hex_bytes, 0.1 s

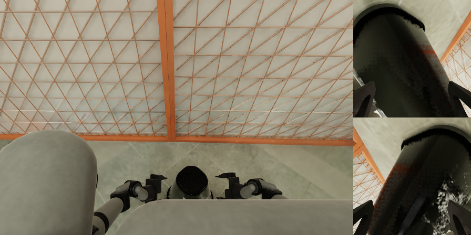R 185 803 310, -59 69 42, 0 52 -85, 89. L -61 805 304, 60 69 41, 0 -52 86, 88. Base. Camera 965, -1 73 68, 100 1 0

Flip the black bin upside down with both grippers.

7FA7E27D18237CF80D00281580F7BD7F97EB801000800800800
